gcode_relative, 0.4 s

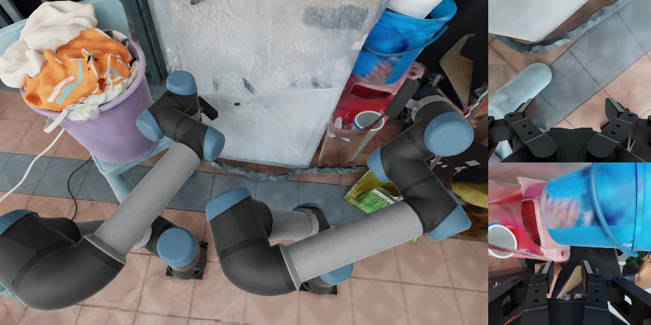R 407 -389 573, 89 -20 -41, 37 -21 90, 34. L 335 245 306, -1 1 -100, -66 -75 0, 85. Camera -183 33 1089, 51 3 -86, 10 -99 2

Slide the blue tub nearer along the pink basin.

T1 G91 G1 X18.5 Y-11.9 Z28.9 A-11.0 B-2.5 C15.4 S33.6
